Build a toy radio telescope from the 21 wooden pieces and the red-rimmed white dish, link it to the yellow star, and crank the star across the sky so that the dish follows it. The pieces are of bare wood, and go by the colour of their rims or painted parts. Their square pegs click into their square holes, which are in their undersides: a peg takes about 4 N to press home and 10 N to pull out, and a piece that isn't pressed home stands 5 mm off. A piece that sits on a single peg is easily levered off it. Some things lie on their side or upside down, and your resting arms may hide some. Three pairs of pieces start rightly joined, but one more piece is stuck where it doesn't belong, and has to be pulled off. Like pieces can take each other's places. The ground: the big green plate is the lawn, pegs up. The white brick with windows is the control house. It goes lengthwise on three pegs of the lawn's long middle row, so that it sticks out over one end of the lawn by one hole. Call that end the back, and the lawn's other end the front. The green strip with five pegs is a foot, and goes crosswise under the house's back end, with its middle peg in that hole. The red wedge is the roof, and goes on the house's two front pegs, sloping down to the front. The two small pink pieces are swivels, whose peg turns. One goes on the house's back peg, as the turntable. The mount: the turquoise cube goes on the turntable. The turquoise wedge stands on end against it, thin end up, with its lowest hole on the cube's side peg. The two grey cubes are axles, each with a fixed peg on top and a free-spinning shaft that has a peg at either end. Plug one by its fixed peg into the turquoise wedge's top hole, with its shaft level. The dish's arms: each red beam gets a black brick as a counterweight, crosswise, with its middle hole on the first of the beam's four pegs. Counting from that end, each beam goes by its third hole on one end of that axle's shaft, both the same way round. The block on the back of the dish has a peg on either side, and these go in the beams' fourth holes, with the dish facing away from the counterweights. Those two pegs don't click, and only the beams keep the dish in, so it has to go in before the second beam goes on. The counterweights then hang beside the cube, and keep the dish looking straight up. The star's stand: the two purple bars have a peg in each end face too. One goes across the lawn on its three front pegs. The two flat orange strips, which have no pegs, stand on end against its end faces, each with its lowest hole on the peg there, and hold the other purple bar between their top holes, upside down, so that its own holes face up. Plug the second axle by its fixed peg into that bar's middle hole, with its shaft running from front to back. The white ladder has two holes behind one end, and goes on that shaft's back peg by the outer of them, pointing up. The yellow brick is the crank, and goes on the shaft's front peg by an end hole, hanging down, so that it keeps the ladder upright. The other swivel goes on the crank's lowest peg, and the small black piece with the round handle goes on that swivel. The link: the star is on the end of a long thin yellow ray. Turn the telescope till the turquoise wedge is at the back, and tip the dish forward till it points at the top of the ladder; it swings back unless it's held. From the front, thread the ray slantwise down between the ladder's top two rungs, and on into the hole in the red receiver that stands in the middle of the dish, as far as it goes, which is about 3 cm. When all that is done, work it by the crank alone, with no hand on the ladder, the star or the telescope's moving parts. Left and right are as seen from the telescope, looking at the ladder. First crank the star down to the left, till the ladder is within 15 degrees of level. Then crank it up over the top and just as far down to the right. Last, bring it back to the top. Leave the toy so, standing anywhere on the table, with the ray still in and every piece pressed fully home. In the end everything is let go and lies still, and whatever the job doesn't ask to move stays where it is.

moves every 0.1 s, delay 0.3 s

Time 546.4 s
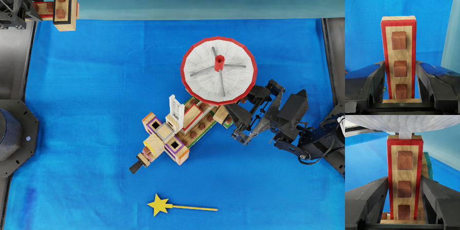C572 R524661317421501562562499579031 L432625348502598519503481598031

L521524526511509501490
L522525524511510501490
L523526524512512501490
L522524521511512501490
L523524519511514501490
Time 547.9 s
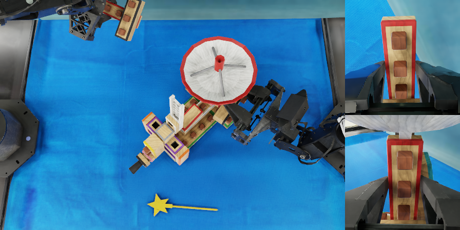C572 R524661317421501562562499579031 L460655368523582552546444569031

L530518495509523499490
L529512495510523499490
L529508496510523498490
L530502497511523498490
L529499499511522498490
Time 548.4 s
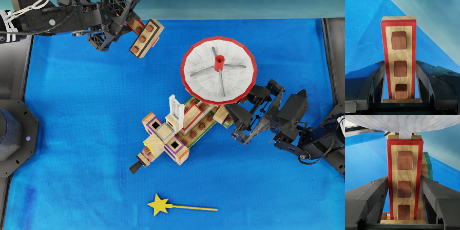C572 R524661317421501562562499579031 L473665365541576550564436543031

L528497500512521498490
L529493502512521497490
L529489502513521496490
L530486503513520495490
L529485504513519494490
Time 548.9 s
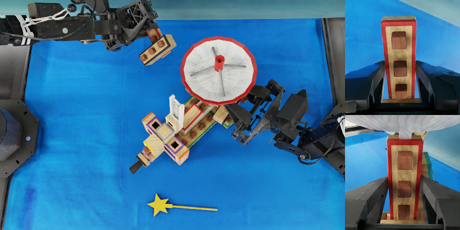C572 R524661317421501562562499579031 L484668363558568544573432510031

L528484504514519494490
L526484502515520494490
L526484501515520494490
L525484500515519494490
L524483499515518493490
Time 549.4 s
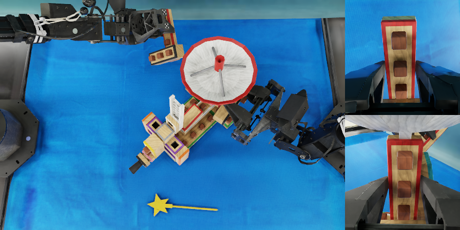C572 R524661317421501562562499579031 L495667361574558534567430476031

L522484497515518493490
L521484496514519492490
L520484496514518492490
L518483495515518492490
L517484494515518491490
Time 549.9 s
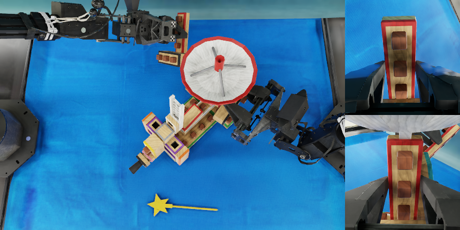C572 R524661317421501562562499579031 L504665356586547519549434443031

L516484492514518491490
L514484492514518490490
L513483492514518489490
L511484491514517489490
L509485491514517489490
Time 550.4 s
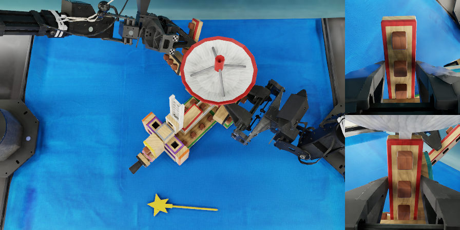C572 R524661317421501562562499579031 L510664350593537501523444420031

L507485490514517488490
L506485490513517487490
L504485490513517487490
L502485489513517486490
L500486489512516486490
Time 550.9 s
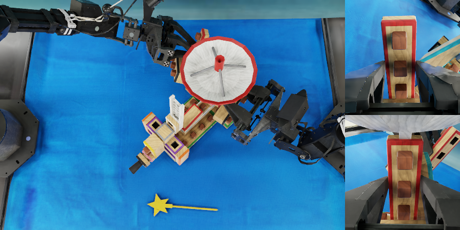C572 R524661317421501562562499579031 L512664342594527480492459409031

L498485489511516485490
L496486489511516484490
L495486489511516484490
L493487490510515483490
L491487490509515483490
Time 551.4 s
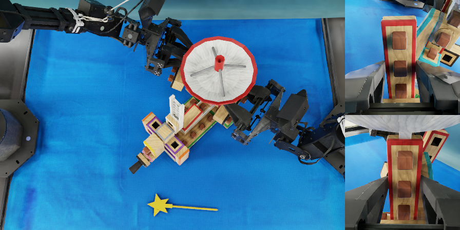C572 R524661317421501562562499579031 L510663335590516460464475410031

L492487490508514483490
L494487491507512484490
L496487494505509487490
L502488497503504492490
L506489499502501495490
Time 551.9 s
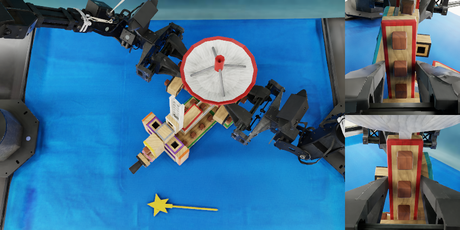C572 R524661317421501562562499579031 L506663328580504441441495419031

L509489499502500495490
L510489498501500495490
L511489497501500496490
L510489498501499496490
L507488501501499496490
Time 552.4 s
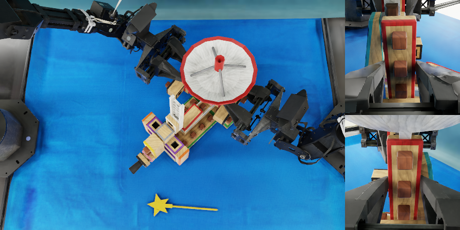C572 R524661317421501562562499579031 L507663325578502437437499422031

L505488503501499496490
L504488504501499496490
L504488505501499496490
L504488505501499496490
L503490504501499497490
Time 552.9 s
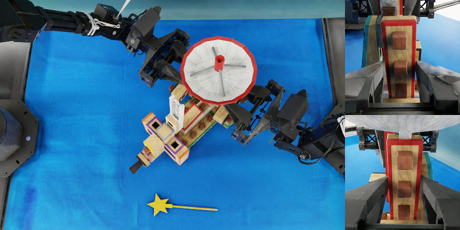C572 R524661317421501562562499579031 L508662324577502437437500423031

L501493502
L500495502
L500495500
L500495500
L500496500
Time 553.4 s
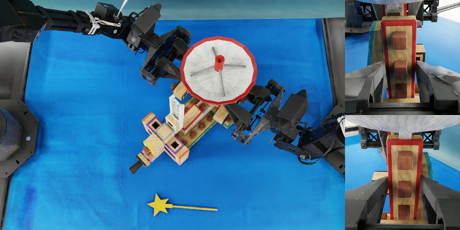C572 R524661317421501562562499579031 L509661325578501437437501422031

L500496500
L500497500
L500497500
hold
hold
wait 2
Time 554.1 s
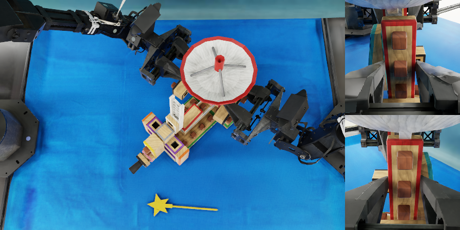C572 R524661317421501562562499579031 L509660325578500437437502422031

L501501503
L503501505499500501490
L503502505
L501505503
L501506501
L501507499
L502507500
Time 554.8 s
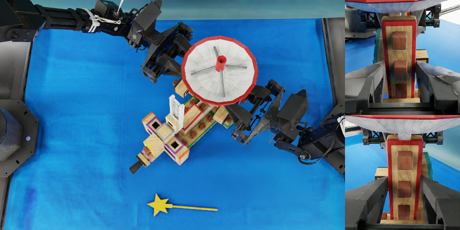C572 R524661317421501562562499579031 L510658326578500437437503422031

L502507500
L501507499
L501507499
L501507499
L501506499
L501506499
L501505499
L500503500
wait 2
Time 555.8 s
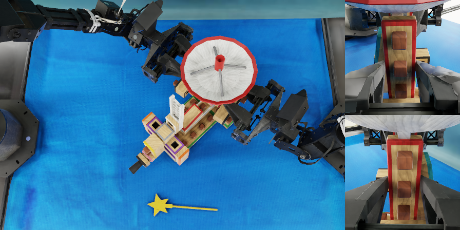C572 R524661317421501562562499579031 L510660326578500438438501422031

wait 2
L500500499
L501500498
hold
L501500498500501501490
L502500498
L502500498
L502499498
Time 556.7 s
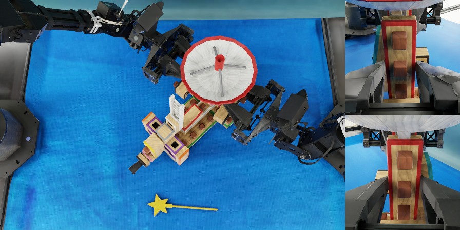C572 R524661317421501562562499579031 L511660325578500437437501422031

L501497499500500499490
L501497499
L501498499
L501498499
L501498499
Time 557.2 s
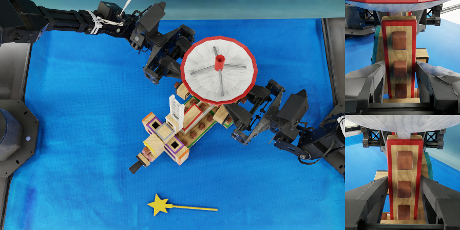C572 R524661317421501562562499579031 L511660325578501437437500422031

L501498499
L502499499
L502499498
L502500498
L502500499
L502500499
L502500499
hold
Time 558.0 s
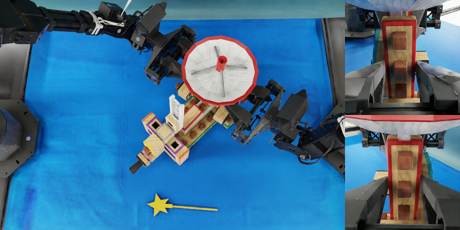C572 R524661317421501562562499579031 L512659324578500437437501422031

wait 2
L502500499
L504500497
L504500495
R500500501 L503500493500501500490
L503500491
R500500502 L504500489
R500500502 L505500486500503500490
R500499503 L505500484500503500490
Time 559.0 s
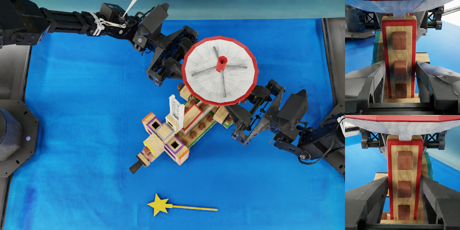C572 R524661317421501562562499579031 L513659324578500437437501422031

R500499503 L504500482500504500490
R500499503 L504499481500504500490
R500499504500501500490 L505499479500504500490
R500499504 L506499476501505500490
R500500500500500500490 L500500500500500500490
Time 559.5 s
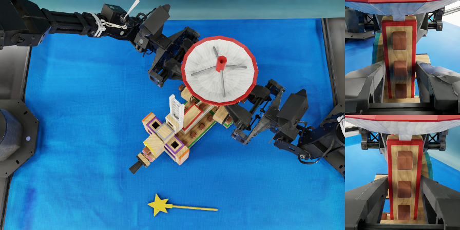C572 R524660317421501562562499579031 L514659323578500438438501422031

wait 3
R500500501
hold
R500500502 L501500495
R500500502 L502500492500502500490
R500500502500501500490 L503500489
R501500503 L503500487
R500500503 L504500484500503500490
R500500503 L504500481500504500490
R500500504 L504499478500505500490
R500499504 L505499475500505500490
R500499505 L505499473500506500490
R500499506500502500490 L506499470500506500490
R500499506 L506499467500507500490
R500499507 L507499465500507500490
R500499507 L507499462500508500490
R500499508 L507499459500509500490
R500500500500500500490 L500500500500500500490
hold
L501500497
L501500497
L500500500
R500500499 L500500503500499500490
L499499503
L499500506
R500500498 L498500508500498500490
R500501497 L498500508
R500501498500499500490 L497500510
R500501497 L496500513500497500490
R500501497 L496500516500497500490
R500501496 L495500518500496500490
R500501496 L495501518500496500490
R500501496 L495500518500496500490
R500500500500500500490 L500500500500500500490
hold
hold
L500500502
R500500500500500500514 L500500502500499500514
R500500500500500500514 L500500502500499500514
R500500500500500500512 L499500502500500500511
L499501502
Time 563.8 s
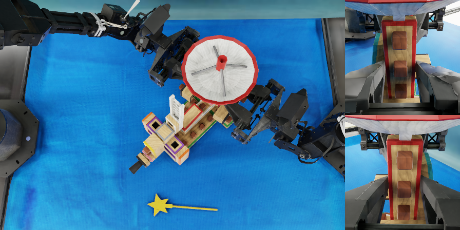C572 R524660317422501562562500578037 L514659323578500438438501422036

hold
L499502501
hold
R502500499 L497501503
R504500497 L495501504
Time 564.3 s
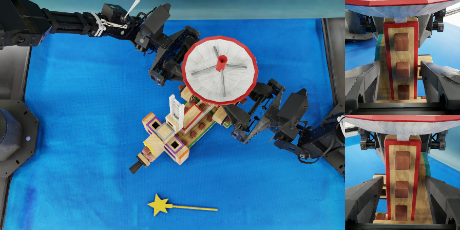C572 R524661317422501562562500578043 L514659323578500438438501422043

R507500494 L492501507
R510500492 L490501508
R514500490 L486501511
R517499489 L483501511
R520499487 L479500514
R522499485 L476499515
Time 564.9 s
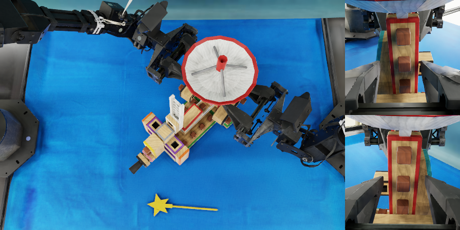C572 R526661315422501562562499578043 L512659326578500437437501422043

R516500491 L485483511
R509500497 L494466506
R505499501 L499460501
R503500502 L501460500
R503500501 L502464500502500499485
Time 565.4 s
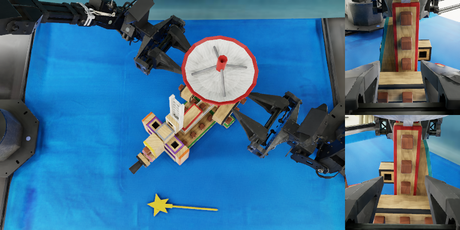C572 R532661310421501562562500579043 L506657332578500438438499422043

L502466500502500499485
L501468499502500499492
L500468499
L500467499
L500467499
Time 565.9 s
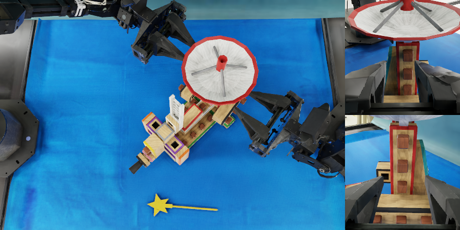C572 R533660310422501562562500578043 L506645332578501438438499422029

R501492503503507499500 L500465498
R502484507507514498500 L501464497502500498500
R503481507507516497500 L505460492504499497500
R503483506505517497500 L509457486506498497500
R503487504503514498500 L510459484506498496500
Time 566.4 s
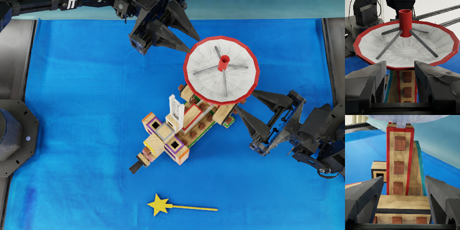C572 R534658312427499568568495573043 L506635333578501438438499422029

R503489503502513497485 L513462479507498496500
R504489501501513495485 L516463477508496495500
R504490500501512495491 L517464476509496495500
R505492498499512494500 L518466472509495494500
R507493497498512492500 L520468470510495493500
